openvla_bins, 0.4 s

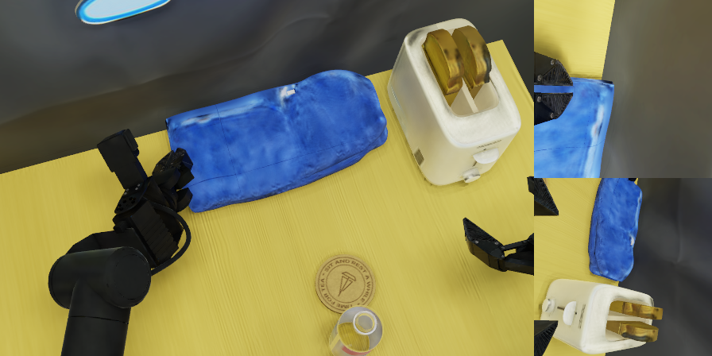R 311 25 931, -44 -43 79, 85 -50 20, 108. L -151 -33 1130, 7 -45 89, 90 -36 -25, 10. Camera 1079, 0 -37 -93

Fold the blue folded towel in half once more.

128 128 128 128 128 128 255 84 149 77 125 117 135 0
